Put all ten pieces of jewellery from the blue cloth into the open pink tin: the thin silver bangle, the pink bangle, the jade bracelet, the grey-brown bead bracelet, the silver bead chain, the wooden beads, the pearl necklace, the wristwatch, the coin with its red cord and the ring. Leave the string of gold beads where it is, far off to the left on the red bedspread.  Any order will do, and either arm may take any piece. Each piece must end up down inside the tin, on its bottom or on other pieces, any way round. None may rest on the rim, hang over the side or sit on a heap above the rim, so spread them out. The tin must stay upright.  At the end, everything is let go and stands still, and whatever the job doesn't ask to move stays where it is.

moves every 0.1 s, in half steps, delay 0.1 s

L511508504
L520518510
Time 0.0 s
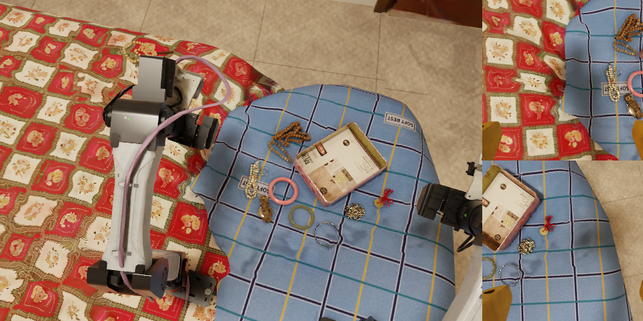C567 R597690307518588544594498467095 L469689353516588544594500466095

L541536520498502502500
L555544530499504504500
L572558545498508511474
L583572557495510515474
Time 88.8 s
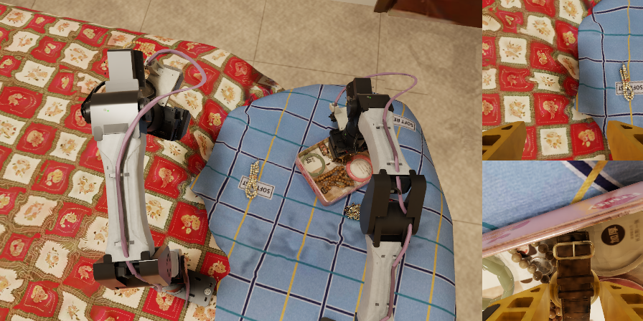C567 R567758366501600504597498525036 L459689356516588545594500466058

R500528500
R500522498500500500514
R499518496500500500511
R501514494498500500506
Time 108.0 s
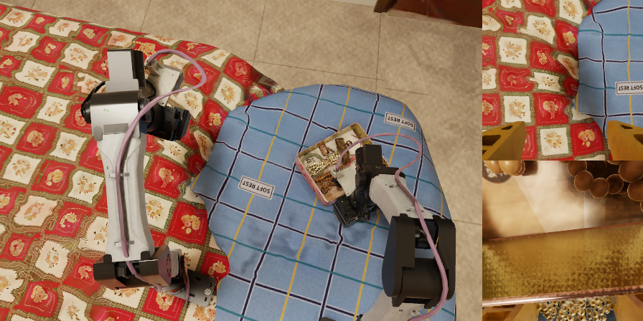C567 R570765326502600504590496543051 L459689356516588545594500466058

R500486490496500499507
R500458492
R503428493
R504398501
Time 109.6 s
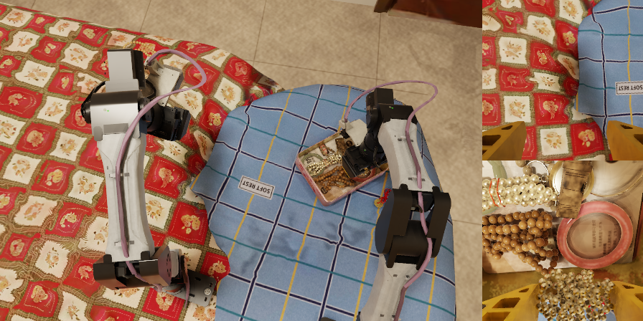C567 R574749351502600499590499544051 L459689356516588545594500466058

R501498506
R501498506
R501498504
R501496504
R501496504
R501498504
R501498504
R501496504
R501498504
R501498504
R501498504
R501498504
R501498504
R501498504
R501496504
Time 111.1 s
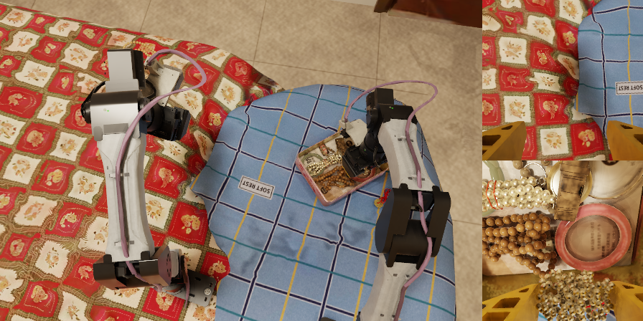C567 R574749351502600499590498544051 L459689356516588545594500466058

R501496504
R499496504
R499494504
R499494504
R499494504
R499494504
R499494504
R498496502
hold
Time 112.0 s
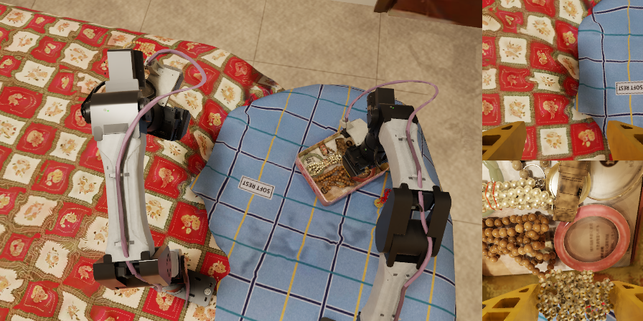C567 R575749351502600500590499544051 L459689356516588545594500466058

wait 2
R500510500
R500522498
R498536498
R497548495
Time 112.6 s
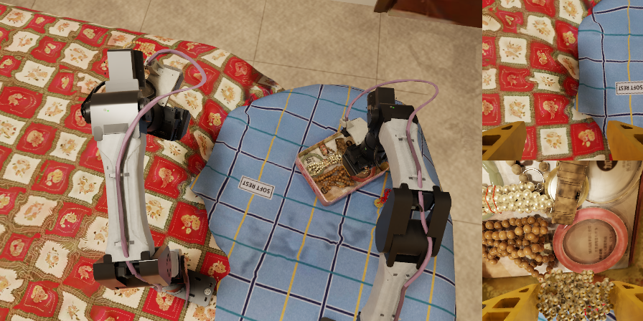C567 R575750352502600501590498544051 L459689356516588545594500466058

R497552495
R497548496
R498540498
R497536496
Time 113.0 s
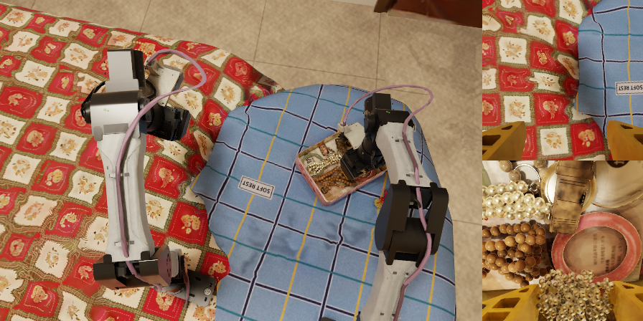C567 R574756352502600500590498544051 L459689356516588545594500466058

R497530496
R499526494
R499520494498500500514
R498516492498500500511
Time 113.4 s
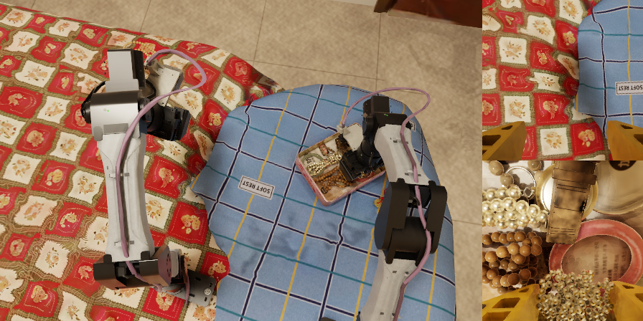C567 R575758352502600501590498544055 L459689356516588545594500466058

R498514490498500500506
R498514490
R498512488
R498510490
